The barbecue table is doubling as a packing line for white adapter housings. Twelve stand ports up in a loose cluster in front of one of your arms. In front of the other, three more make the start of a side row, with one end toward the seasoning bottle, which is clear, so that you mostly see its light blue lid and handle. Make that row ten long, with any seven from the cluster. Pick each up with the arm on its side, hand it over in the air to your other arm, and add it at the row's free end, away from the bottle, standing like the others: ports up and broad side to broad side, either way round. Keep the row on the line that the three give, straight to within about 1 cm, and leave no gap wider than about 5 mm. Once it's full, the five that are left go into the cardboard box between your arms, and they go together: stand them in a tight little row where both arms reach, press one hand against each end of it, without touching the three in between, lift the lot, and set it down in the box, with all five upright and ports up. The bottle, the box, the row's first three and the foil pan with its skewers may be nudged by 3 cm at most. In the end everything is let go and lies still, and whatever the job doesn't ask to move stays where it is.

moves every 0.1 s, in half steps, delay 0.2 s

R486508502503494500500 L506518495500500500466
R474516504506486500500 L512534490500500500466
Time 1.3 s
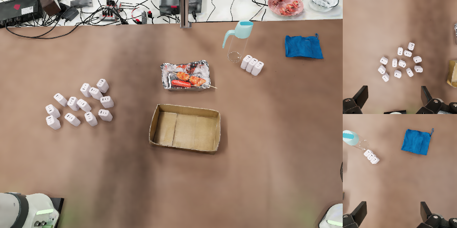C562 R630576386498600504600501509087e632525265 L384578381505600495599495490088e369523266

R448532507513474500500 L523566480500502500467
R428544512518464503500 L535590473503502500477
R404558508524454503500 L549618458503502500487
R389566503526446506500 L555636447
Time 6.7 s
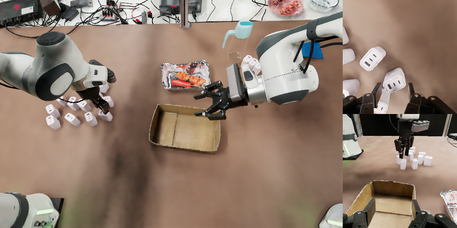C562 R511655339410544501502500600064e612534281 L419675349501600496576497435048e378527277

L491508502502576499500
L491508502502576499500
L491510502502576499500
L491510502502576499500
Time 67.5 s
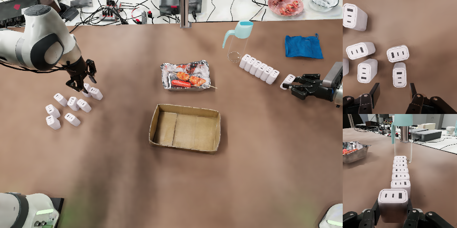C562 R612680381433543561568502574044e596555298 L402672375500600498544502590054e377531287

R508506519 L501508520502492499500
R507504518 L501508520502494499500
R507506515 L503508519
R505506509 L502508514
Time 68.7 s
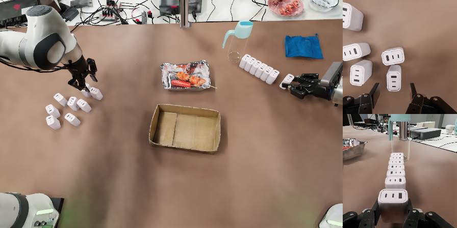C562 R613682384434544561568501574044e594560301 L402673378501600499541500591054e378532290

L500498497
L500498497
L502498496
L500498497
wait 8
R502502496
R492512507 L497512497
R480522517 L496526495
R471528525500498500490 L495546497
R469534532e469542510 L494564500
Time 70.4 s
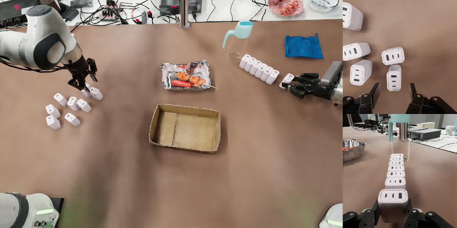C562 R612681384434544561568501574044e594559301 L402673378501600499541500591054e378532290

R478534532e465546509 L497570503
R485536529498498494490 L500568506
R490534519498498494490 L501550510
R493528514498498494490 L501532510
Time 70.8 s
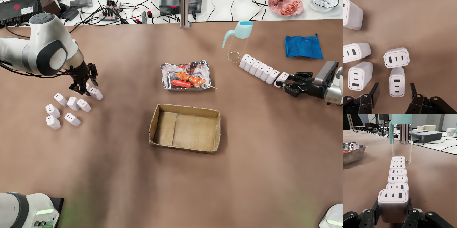C562 R608683387432541561568501574044e593561301 L401679376501600499540501591054e378534293

R497524508498498494490 L500520513
R498522507498500494490e461536497 L502512514
R497520505498500494490e459538495 L502512514
R495520504498498494490 L500512513
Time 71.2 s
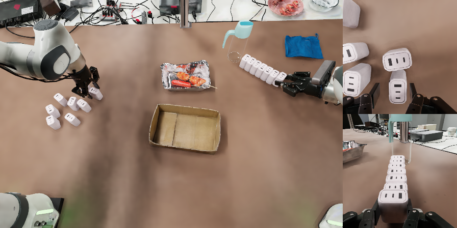C562 R607684389432541561567501574044e592563302 L401683375501600499540501591054e379535295

R497518503498496494490 L500512513
R500510503 L501512510
R503504503 L499508508
R504500502e485516497 L500504506
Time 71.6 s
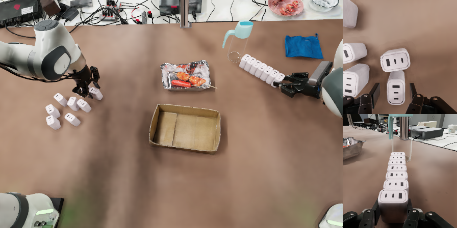C562 R606686389433543561567501574044e588566301 L402684376501600499540500591054e379536296

R504498502500502500520e487514498 L497500503501500502460
R503500500500502500520 L497498500501500502460
R500500497498500501520 L496496498501500502460
R500498497498500501514 L497498497501500502460
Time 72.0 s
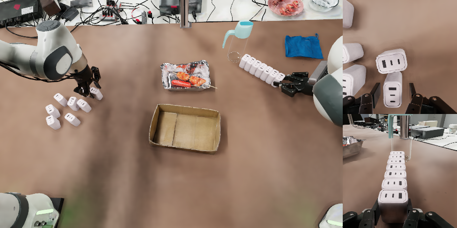C562 R607687389433544560567500574047e586569301 L402685377501600499540500591047e379537298

R500496497 L497498497501502502468
R500494500 L499498496501502502471
R500480497 L499480496500502500471
R500464494 L500464494500500500471
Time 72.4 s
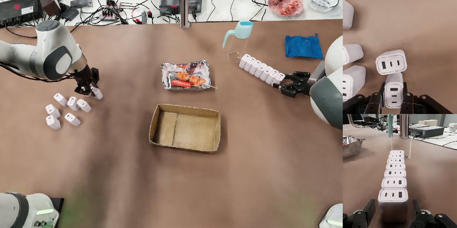C562 R607687389433544560567500574064e585570301 L402685378501600500540500591029e379537297

R502446490 L500440494
R501432483e501448465 L499420493
R501410473498496501500e509428455 L498404486496504501490
R500394469500492503500 L499396480496508501490
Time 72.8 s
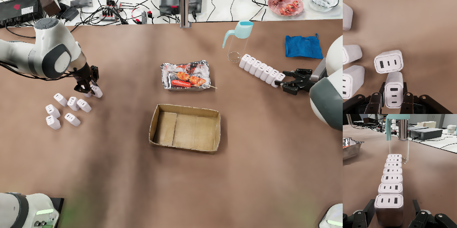C562 R608684391434544560567500574064e584569300 L402683379501600501541498591029e379536296

R464390446498484504500 L528392468496522501490
R430392428500478506500 L557392456496532501490
R389416411500474506500 L598410439494542502490
R363440399498472504500 L626428429494548502490
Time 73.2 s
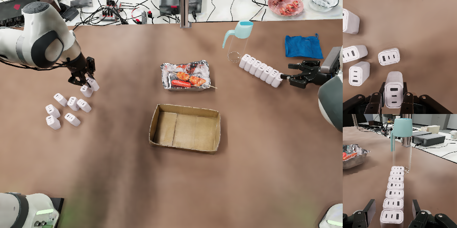C562 R607669389431545557563499578064e582561293 L404669379501600502546498589029e377531288

R353464394497470503500e518412398 L642452423494550502490
R355480395497470500500e523422407 L645468423494552502490
R360486399500470500500 L643478427495552504490
R363484402502472499500 L640482433495552504490
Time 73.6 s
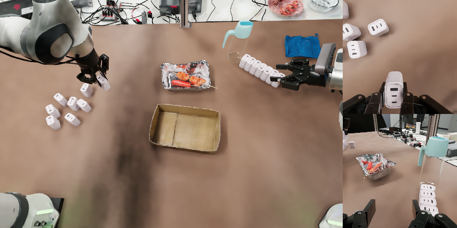C562 R587660377422544545550501586064e580552279 L423659371502600502565497576029e379528280

R367486403502470499500 L641484437495552504490
R367486403503470497500 L642486441495552504490
R368486405504470499500 L645490444494552505490
R370486406504470499500 L647492445494552505490
